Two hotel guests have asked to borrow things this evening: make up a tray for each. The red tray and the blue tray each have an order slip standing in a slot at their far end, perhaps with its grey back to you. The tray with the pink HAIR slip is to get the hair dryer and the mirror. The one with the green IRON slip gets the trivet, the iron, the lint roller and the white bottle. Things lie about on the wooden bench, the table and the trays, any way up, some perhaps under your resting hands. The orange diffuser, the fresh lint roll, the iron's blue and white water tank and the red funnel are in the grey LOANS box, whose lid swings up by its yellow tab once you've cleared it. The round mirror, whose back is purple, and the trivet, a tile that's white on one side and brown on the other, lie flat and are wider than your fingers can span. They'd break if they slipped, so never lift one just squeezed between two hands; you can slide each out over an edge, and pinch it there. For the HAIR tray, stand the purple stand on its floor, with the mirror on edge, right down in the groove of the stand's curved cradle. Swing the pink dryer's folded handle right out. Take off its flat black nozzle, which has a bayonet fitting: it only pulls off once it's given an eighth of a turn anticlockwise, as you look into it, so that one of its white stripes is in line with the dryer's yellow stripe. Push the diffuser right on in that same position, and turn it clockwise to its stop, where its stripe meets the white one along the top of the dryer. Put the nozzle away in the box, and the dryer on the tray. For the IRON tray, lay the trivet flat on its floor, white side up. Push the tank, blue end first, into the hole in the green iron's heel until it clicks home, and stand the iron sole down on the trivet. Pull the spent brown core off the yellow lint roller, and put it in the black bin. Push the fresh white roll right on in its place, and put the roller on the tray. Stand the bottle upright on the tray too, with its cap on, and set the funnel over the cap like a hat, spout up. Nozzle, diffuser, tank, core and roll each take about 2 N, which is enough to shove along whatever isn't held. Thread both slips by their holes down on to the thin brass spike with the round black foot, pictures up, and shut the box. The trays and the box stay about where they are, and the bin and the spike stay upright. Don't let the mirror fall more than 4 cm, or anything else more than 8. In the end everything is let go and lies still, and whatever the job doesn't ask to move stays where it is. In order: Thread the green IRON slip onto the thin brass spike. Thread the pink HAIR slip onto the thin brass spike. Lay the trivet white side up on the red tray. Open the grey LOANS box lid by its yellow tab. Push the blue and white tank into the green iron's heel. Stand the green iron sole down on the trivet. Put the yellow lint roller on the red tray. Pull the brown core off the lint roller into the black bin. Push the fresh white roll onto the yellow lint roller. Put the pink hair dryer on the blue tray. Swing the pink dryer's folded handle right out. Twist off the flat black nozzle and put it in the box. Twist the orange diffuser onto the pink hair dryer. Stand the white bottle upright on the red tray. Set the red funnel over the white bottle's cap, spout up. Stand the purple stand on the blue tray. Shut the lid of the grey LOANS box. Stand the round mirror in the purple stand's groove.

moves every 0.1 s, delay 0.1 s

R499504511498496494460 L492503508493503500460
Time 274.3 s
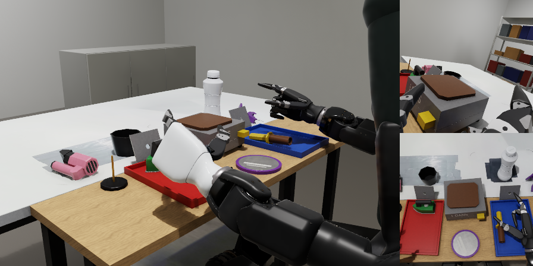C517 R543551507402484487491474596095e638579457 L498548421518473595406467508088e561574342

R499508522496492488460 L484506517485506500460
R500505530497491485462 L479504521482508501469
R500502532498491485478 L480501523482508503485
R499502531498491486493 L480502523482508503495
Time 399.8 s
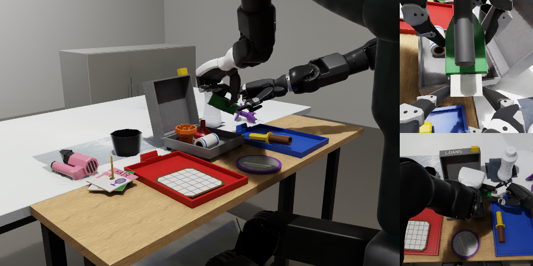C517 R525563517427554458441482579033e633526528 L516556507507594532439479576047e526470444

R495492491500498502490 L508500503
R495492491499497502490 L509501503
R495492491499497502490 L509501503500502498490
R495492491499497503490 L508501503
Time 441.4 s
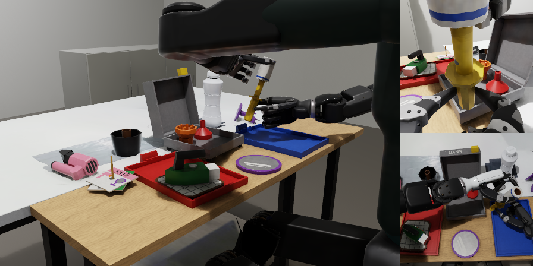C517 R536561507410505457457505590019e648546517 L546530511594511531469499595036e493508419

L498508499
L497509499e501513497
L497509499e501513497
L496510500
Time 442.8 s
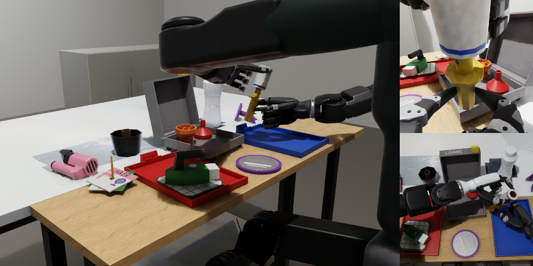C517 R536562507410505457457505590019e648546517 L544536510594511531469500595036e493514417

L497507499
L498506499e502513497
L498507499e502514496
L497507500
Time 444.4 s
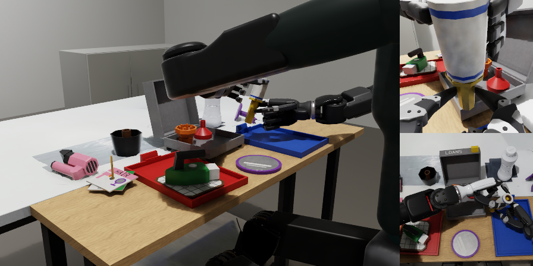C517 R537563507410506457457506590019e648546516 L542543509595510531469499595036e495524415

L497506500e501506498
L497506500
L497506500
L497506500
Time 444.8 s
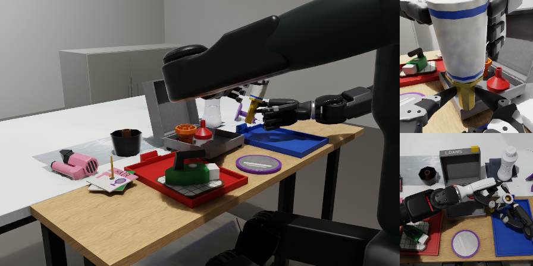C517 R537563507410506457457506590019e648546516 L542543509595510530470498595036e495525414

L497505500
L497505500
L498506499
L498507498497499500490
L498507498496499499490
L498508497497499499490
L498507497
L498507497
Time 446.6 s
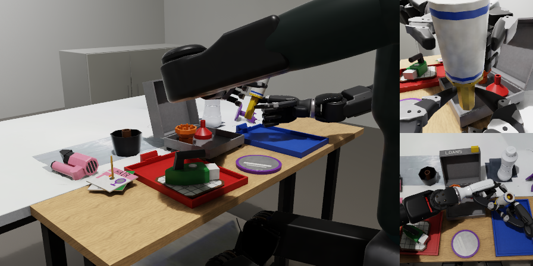C517 R536559508410503457457505590019e648546516 L541546508594512532467503594044e495525414

R502512498500500497490 L504491501
R501509499 L504491501
R501507499 L504490500
R500504500 L504490500
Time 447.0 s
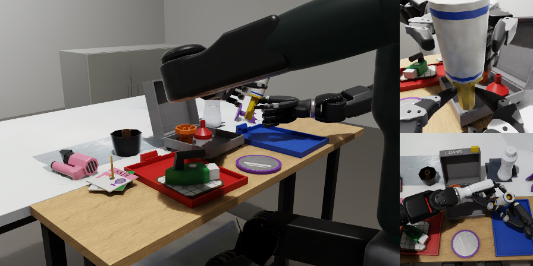C517 R536560507410504457457505590019e648546516 L541546508594512532467504594046e495525413

R500502500 L503493501
L502496500
L502498500
L501498500
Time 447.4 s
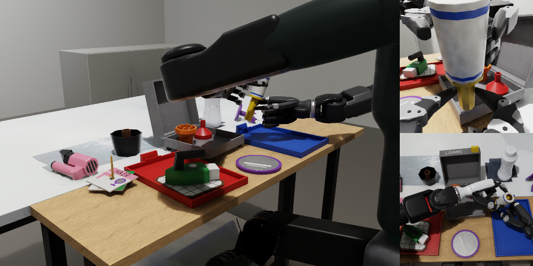C517 R536561507410504457457505590019e648546516 L542544508594511532468503595046e495525413

hold
hold
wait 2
L487499495500500500510
L473497491500500500510
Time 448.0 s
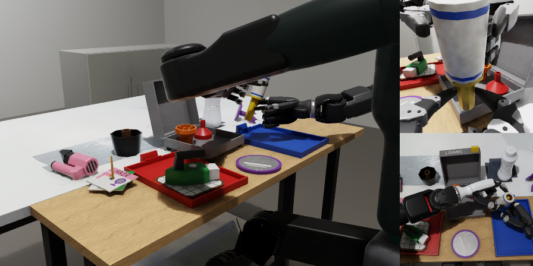C517 R536561507410504457457505590019e648546516 L542544508595511531469503595048e494524413

L462499488499498505506
L459502487498497510500
R495501495507496498490 L466504487498499516500
R490502491513492497490e491497503 L471505488497499519500e489483487
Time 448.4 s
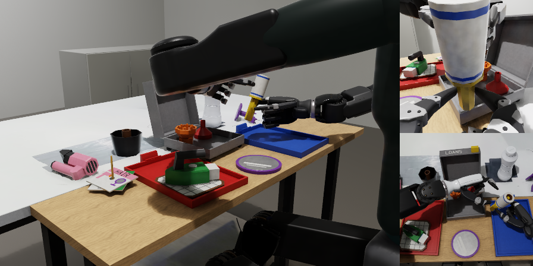C517 R536562507410506456457504590019e648546517 L530544503593519531468502595053e490520408

R486498490516490497490e487494506 L473504488497499520500e490482488
R484495492516491498490 L475503488498500519500
R484494491516490497490 L474503488498500520500
R484494491516490497490 L474505487497500520500
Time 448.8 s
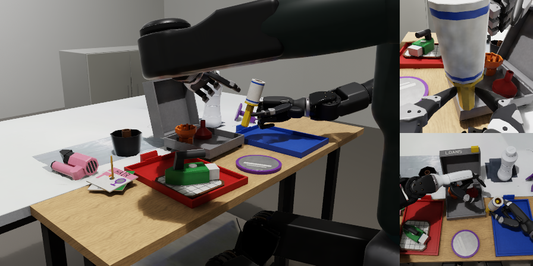C517 R533564503417521448445489583019e644544519 L521546499585544530469496595054e487513404

R483493492517490498490 L474505487497500520500
R483494492517490498490 L474505488497501520500
R482493491517490498490 L474505488498501519500
R482493490517489498490 L474505487498501519500
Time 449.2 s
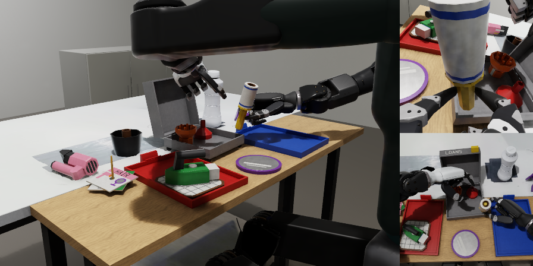C517 R528565498427538444433475570019e636538522 L512549494570567526472492596054e484505401

R482492490517489498490 L474505487498502520500
R483492491517490498490 L474505487498502520500
R483492490517490498490 L475504487498503519500
R482492490517489498490 L475505487498503519500
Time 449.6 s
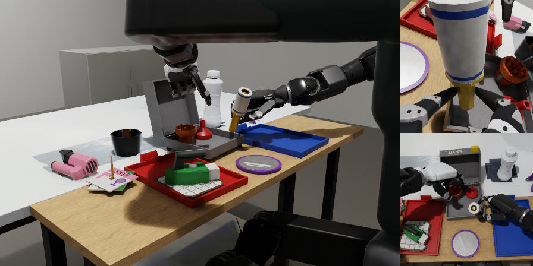C517 R523567494438555445422465552019e628532525 L502551489549584522479488597054e483499398

R482492489517489498490 L474505487498503519500e498493491
R481492489517490498490 L474506487498504519500e498495491
R481492489516490498490 L475507486498504518500
R481492488516489498490 L475507485498504518500
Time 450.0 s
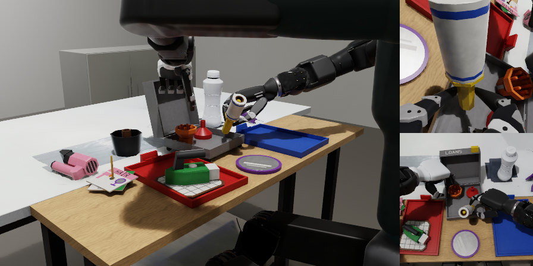C517 R518568490449571451414460531019e618525526 L493554484526595517489485598054e482496395

R482493488517489498490 L475507485498505518500
R482492488517489498490 L474506486498505518500
R481492487517489498490 L475506487498506517500
R481492488517489498490 L475506487498507517500
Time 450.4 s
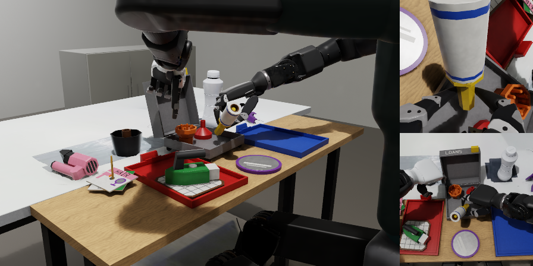C517 R514569486460583462409460509019e608518525 L483557479501599513500487599054e482493393

R481492487517489498490 L475506486498508517500
R481492486517489498490e470482488 L475507485497508517500
R482492485517489498490e470483486 L474507485497508517500
R482494484516489497490 L475507486497508516500e498503491
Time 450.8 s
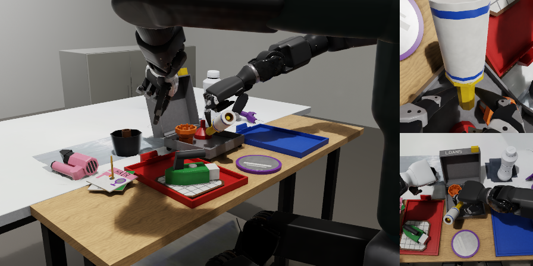C517 R508569483469592478407466487019e596511521 L473560474477597510514493599054e482492390

R482494484516489497490 L474508485496509515500e498504491
R482494483516488498490 L474510483495509515500
R483494483516488498490 L473511482495509515500
R483495484517488497490 L474512483494509514500
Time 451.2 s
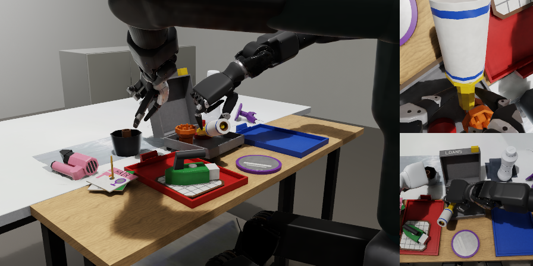C517 R503569479476597495409476468019e585505514 L463561469456589511529502596054e481492388

R483494483517488497490 L473512482494509514500
R483494483517488497490 L474511482493510514500
R483496483517488497490 L474512481492511513500
R483497483517488497490 L473511482492511512500
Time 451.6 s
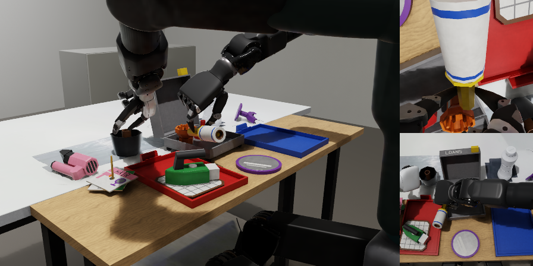C517 R498570475481597515414490451019e575499505 L453564464440579512541517590054e481492387

R484497483517488497490 L472511482492511512500
R486498484516489498490 L474511483492510511500
R490497487510493499490 L484510487494506507500
R493504490505496499490 L489509490495505505500
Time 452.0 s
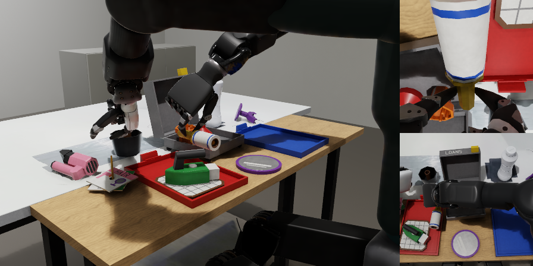C517 R493570471481593532421505439019e567496494 L443567458429569514549533581054e481492387

R495510495504497499490 L490508492496506504500
R496513496503498499490 L490508492496504504500
R497512495502498499490 L493507494496504503500
R499509495 L496506497497504502500
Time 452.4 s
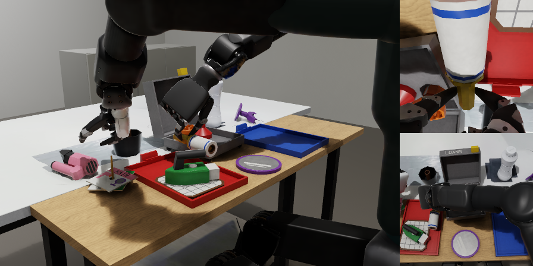C517 R491573470481591537423510437019e564497489 L438568455425565515551541576054e481493387

R500505497 L497507498
R500502499 L498509499
L498511499
L498512499
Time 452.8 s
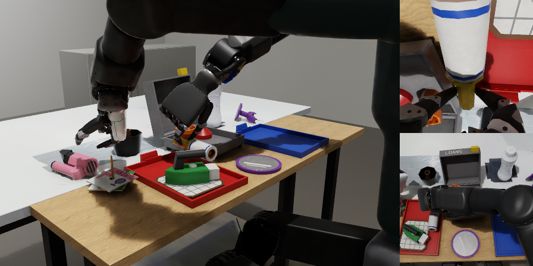C517 R491575469481591537423510436019e563499488 L436570455425564515551543574054e481494388

L499510499
L501507499
L502504500
L502503500
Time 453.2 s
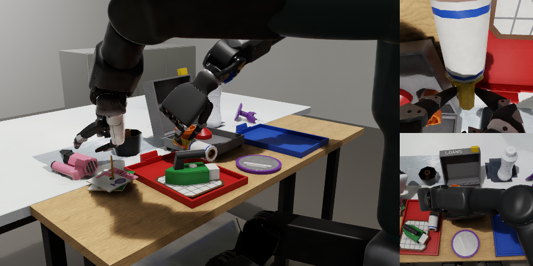C517 R491575469481591537424510436019e563499488 L435572455425564515551543574054e481496388

L501503500
L501503499
L501502499
hold
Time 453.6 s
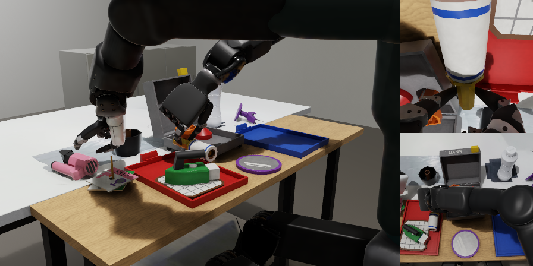C517 R491575469481591537424511436019e563499488 L436572454425564516552543574054e481497389

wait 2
R500506500 L498508501
R500511500500499500490 L496514502
R501513499 L498515502
R501511498 L499513502
